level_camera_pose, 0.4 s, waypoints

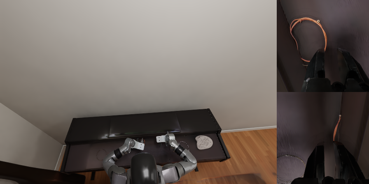R 201 1020 381, -6 96 28, -6 -29 96, 12. L -35 1026 332, 34 93 14, -29 25 -92, 16. Camera 1072, -2 73 68, 100 3 0
R550755345494596528494471596012 L491757333534593514471525408016

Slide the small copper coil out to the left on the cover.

R551758349495596529494471595012 L493759335534593515469526408016
